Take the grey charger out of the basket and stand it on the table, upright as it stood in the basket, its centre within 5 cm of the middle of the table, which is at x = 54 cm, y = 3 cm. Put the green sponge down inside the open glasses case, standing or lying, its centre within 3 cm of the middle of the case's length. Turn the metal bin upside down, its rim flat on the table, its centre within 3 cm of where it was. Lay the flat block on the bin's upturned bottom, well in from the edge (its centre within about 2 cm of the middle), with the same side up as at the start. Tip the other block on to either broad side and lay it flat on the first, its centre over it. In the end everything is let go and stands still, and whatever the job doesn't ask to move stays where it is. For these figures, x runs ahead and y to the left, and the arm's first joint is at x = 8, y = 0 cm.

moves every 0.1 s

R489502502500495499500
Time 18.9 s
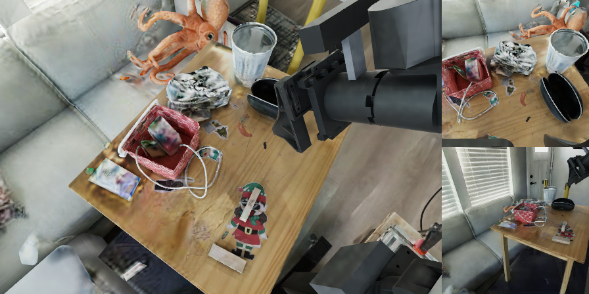C563 R527580306451566557577501564074

R477503504501491498500
R464506507501485497500
R453513507500480495500
R459517506499482494500
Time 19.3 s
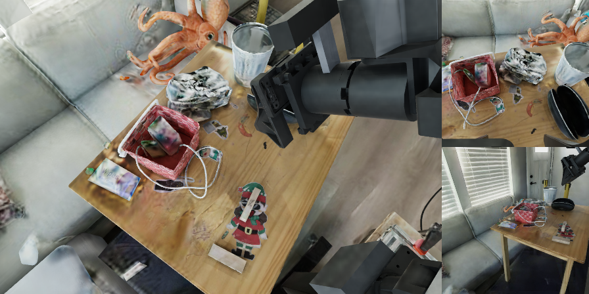C563 R519579308447565554570498571074

R459517505499481494500
R458515505500480495500
R461513504500481496500
R458517503499480495460
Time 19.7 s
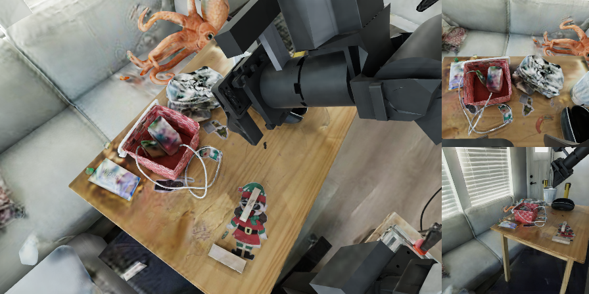C563 R506581310441567545556494583067

R457520503499479494460
R461520502499480494467
R461524500498479493488
R460525500498478493507
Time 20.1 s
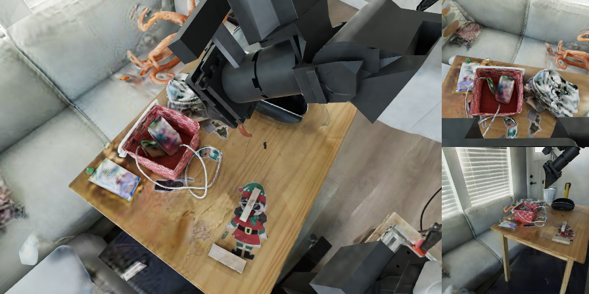C563 R494582312436568537543491590029

R465524499498480493500
R466530496497479491500
R466535494496479490500
R469534494495481490500
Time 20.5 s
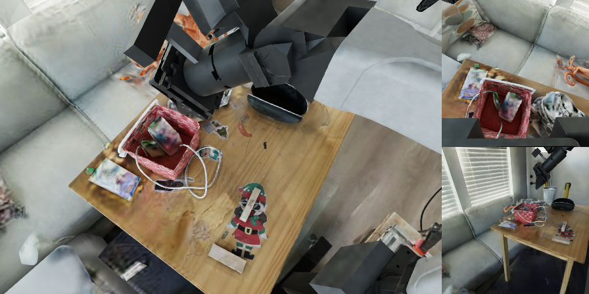C563 R479584315431567527524486596027

R469539492495480489500
R473541491494479488500
R476540492495481489500
R482542490494482489500
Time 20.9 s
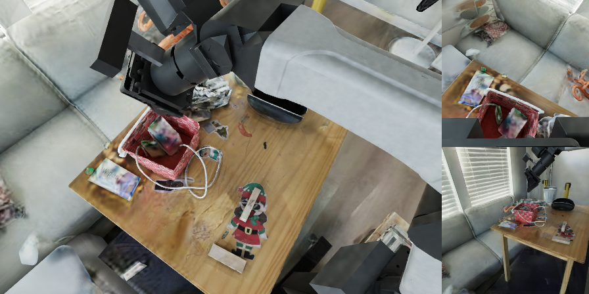C563 R468588317430569517508483598027

R488543488494484489500
R491541488494486490500
R495537488494489491500
R497536487494490491500
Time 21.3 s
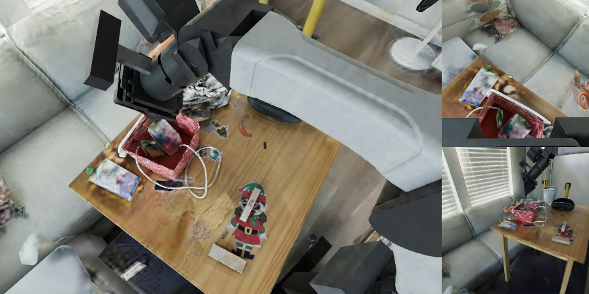C563 R464592317431572511497482598027

R498535488494491491500
R498535489494492492500
R499536489493492492500
R501538488493493492500
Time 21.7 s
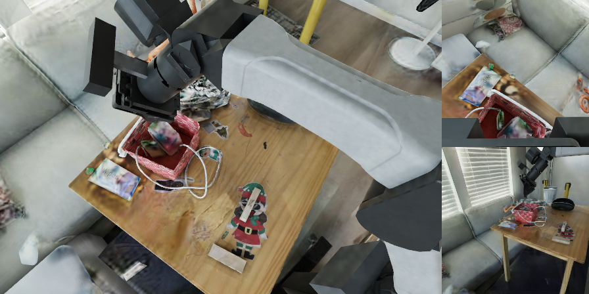C563 R463595317432573508492482598027

R502538489493494492500
R503536489493495493500
R503535489493496493500
R503536489493496493500
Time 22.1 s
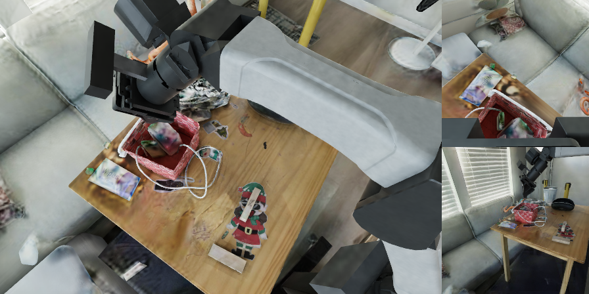C563 R463595317432573507490481598027

R504536489493497492500
R504536489493497492500
R504536489493497492500
R504533490493497493500
R504525491494498494500
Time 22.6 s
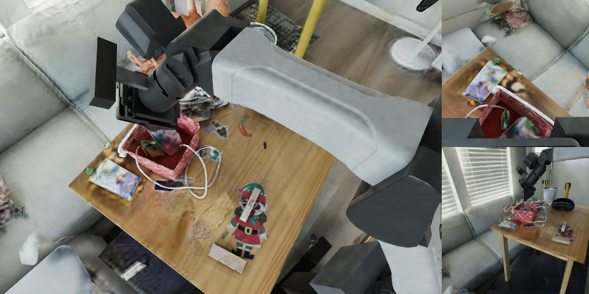C563 R463602315435576503487486598027

R504512494497499497500
R502500497
R500494499
R499490501
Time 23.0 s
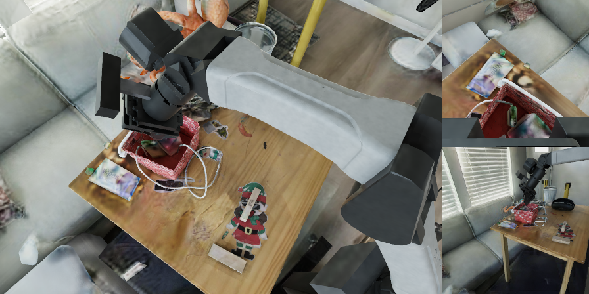C563 R464607313438578500486489598027

R499490502
R499490502
R499490501
R499490501
R499491502
R499491502
R499491501
R499491501
R499493501
R498497502
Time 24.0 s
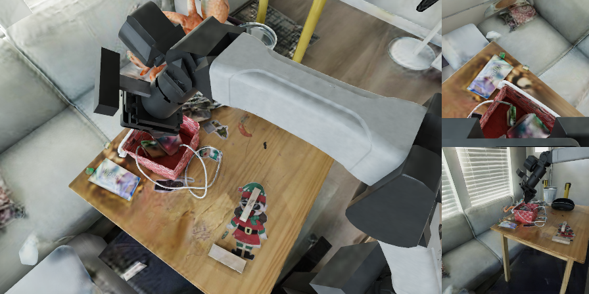C563 R464604313437577501486488598027

R498500502
R499502501
R499502501
R499502501
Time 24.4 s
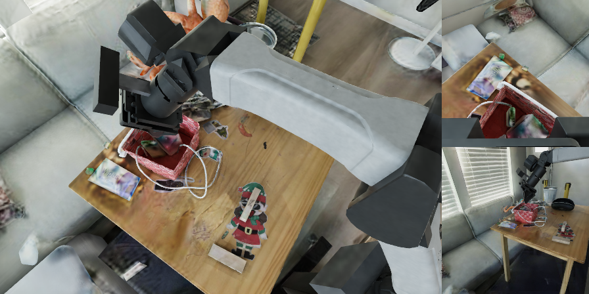C563 R464603314436577501486488598027

R499503501
R500503501
R497504500
R495506500
R493507500
R491509500
R490510501
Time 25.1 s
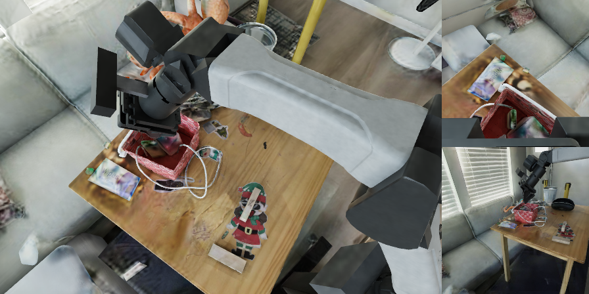C563 R463603313436577501486487598027

R489511502
R488514503
R489517504
R489521504498501498500
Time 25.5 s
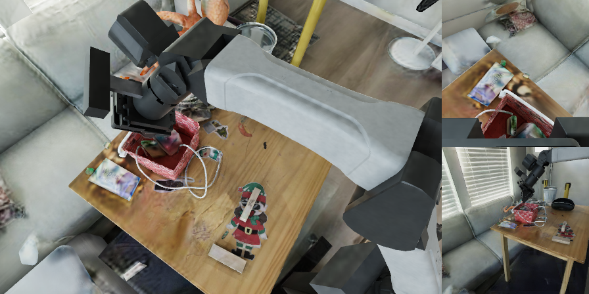C563 R460602312434575501484486598027

R490523504498502497500
R490521504498502497500
R491521502498502497500
R492522502498502497500
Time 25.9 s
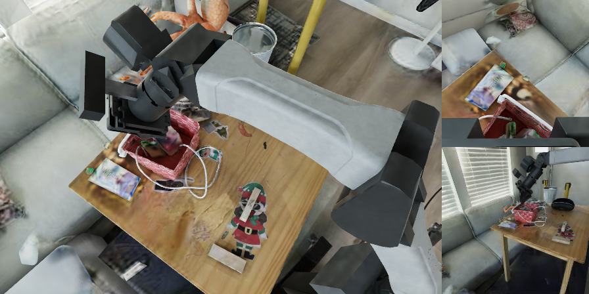C563 R458604312434575500484485598027

R494522502498503497500
R495524503498503497500
R496526504498503497500
R497528504498503497500
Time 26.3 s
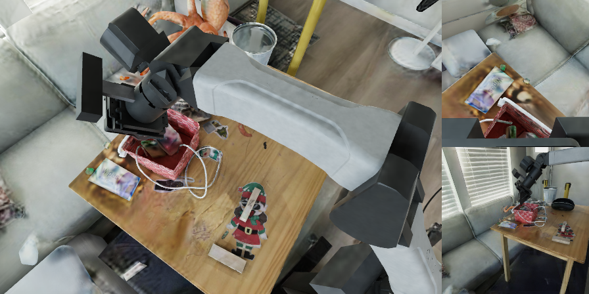C563 R456604312433574501484485597027

R499532503497503496500
R501535502497503495500
R501533502497503495500
R501532502497503495500
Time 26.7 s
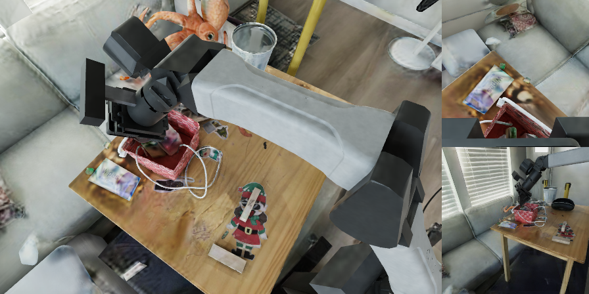C563 R456607312433574500484485598027

R501531502497503496500
R501531502497503496500
R502532501497503495500
R501529502497503496500
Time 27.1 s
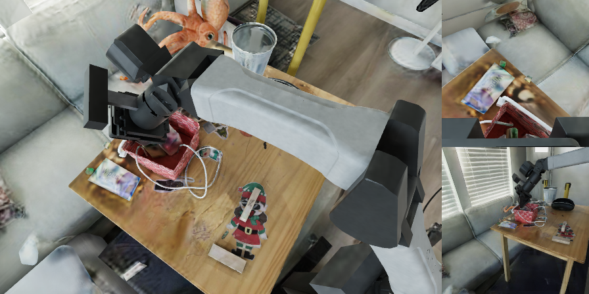C563 R456610312433575500484485598027

R501527502498503496500
R502529501497503496500
R503531501497503496500
R502528501497503496500
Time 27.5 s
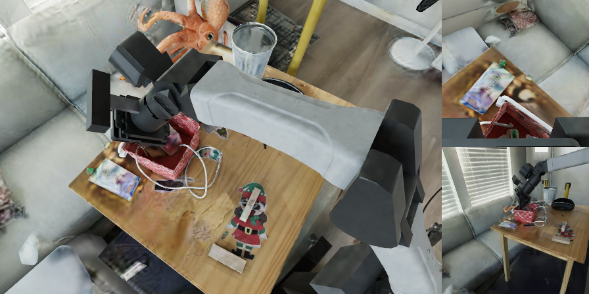C563 R456613312434575500484486598027

R502526502498502496500
R501525502498502497500
R502525502498503496500
R503528501498502496500
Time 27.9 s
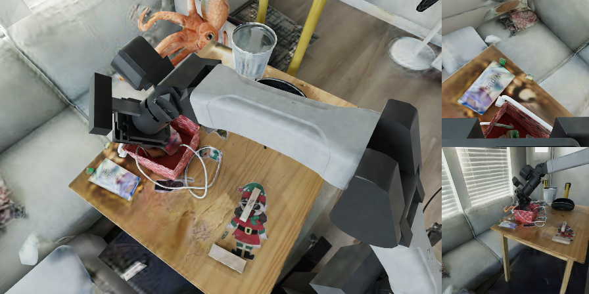C563 R456614312433574500484485598027

R503527501498502496500
R503526501498502496500
R503522501498502496500
R502519502498502496500
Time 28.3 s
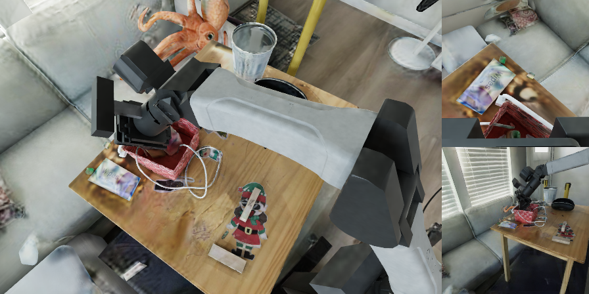C563 R456616312433575500484485598027

R502519501498502496500
R502519501498502496495
R502519501498502496495
R502519501498502496495
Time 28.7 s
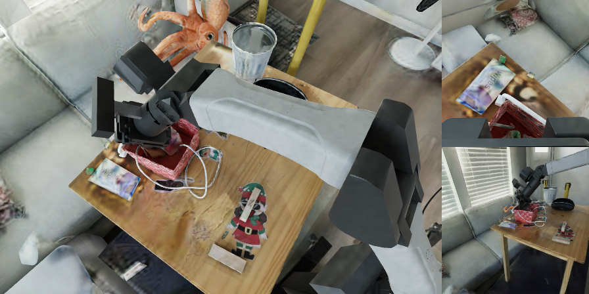C563 R456617312434575500484486598020

R502517501498502497495
R501510501499502498495
R501502501500501499495
R500498501500501500495
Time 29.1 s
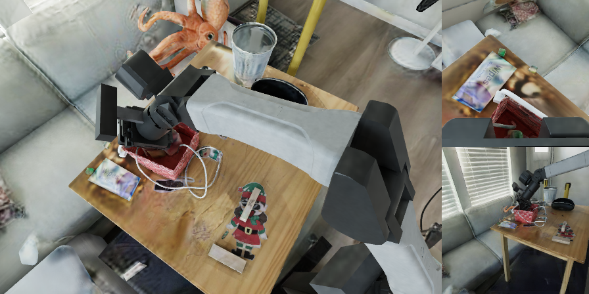C563 R457621313436577500485488598010

R500498500500500500495
R499498500500500500495
R500498500500500500495
R500498500
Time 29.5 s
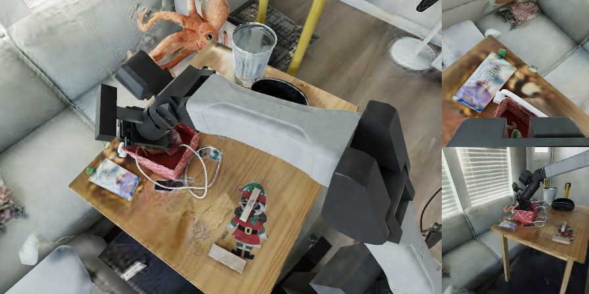C563 R457621313436577500486488598002

hold
hold
R500498500500500500509
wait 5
R503500497
R505500494
R507500492
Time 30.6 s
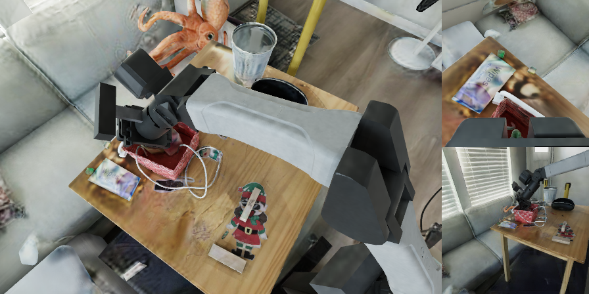C563 R456621313436577500486488598002

R509500490
R507496492
R507493493
R507491493
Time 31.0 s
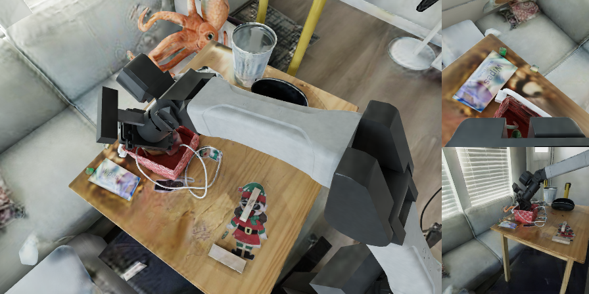C563 R457622312436577501486487598002

R507489493
R507484493
R507479493
R507474493
R507469493
R506470494
R504473496
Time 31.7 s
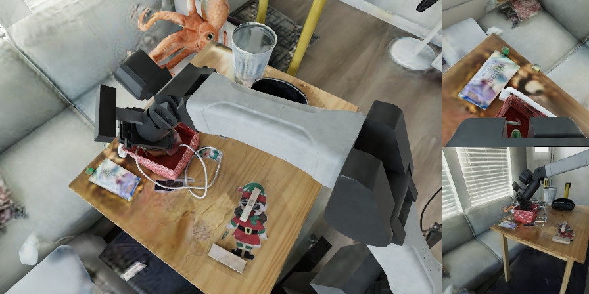C563 R458620311438578499485489598002

R503476497
R503477498502500503500
R502476498502500504500
R501476499502500504500
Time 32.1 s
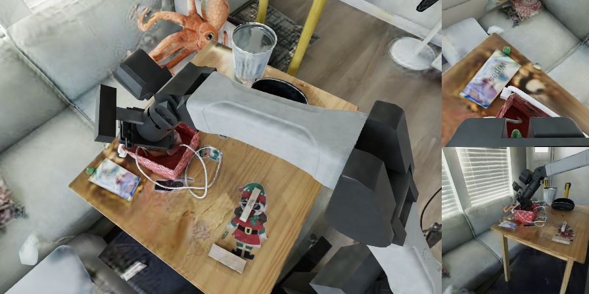C563 R458619311438579499485490598002

R501478499502500503500
R502484499
R502493498
R502502498
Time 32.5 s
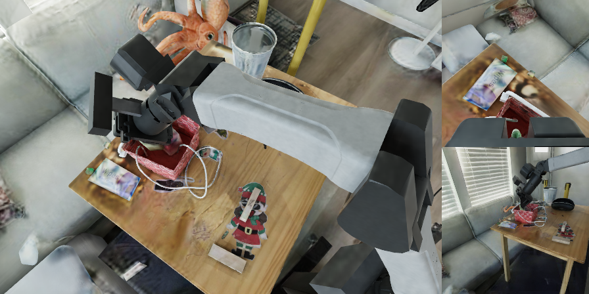C563 R458613311435576501486486598002

R502507498
R502508498
R502508499
R501507499
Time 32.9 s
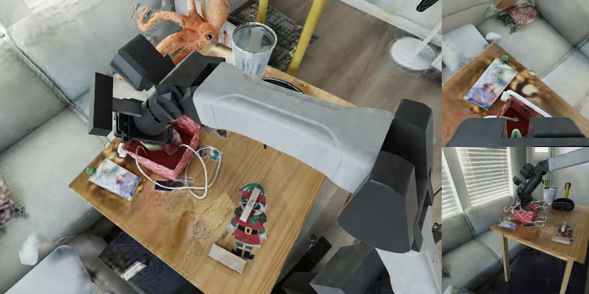C563 R458613311436576501486487598002

R501506499
R500506499
R500505500
R500504500
R499503500
R499503500
R499503500
R499503500
R499503500
R499503500
R499503500
R500499500
R500496501
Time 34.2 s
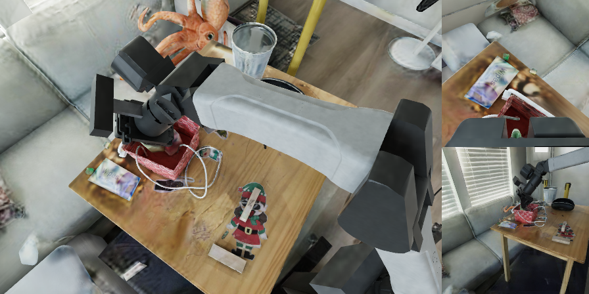C563 R459613310436577500486488598002

R500486501
R500475501
R499461502501500502500
R500455501502500504500
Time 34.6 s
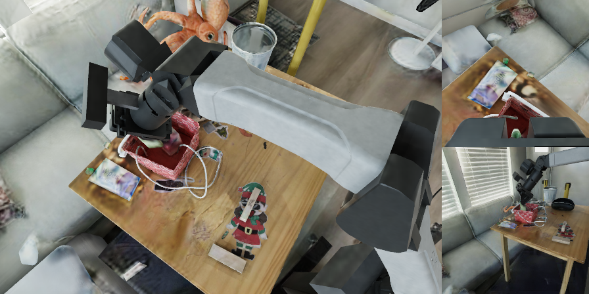C563 R459608310436577501486487598002

R502458499503500504500
R506462497502500504500
R519455502501505504500
R530440510501510505500
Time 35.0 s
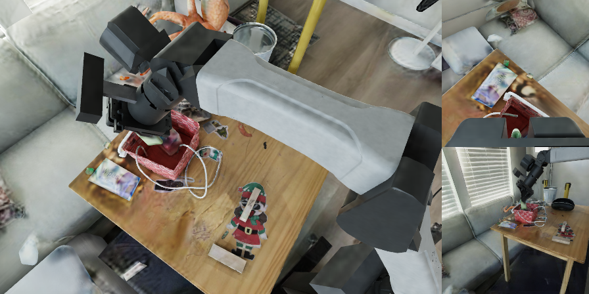C563 R460602309436577500487488598002

R539437515501513506500
R547440522502515507500
R550449525502515506500
R540466518501512504500
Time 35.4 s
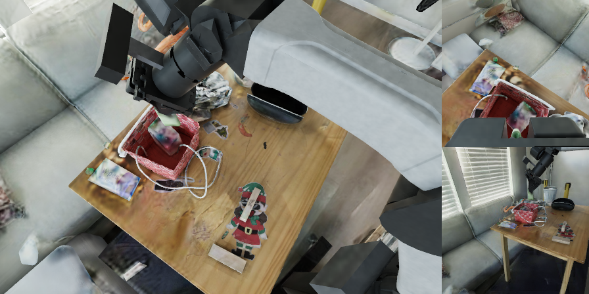C563 R471590314434575507498489599002

R536478516501511502500
R538487514499511501500
R544485517499512502500
R536479517502511503500
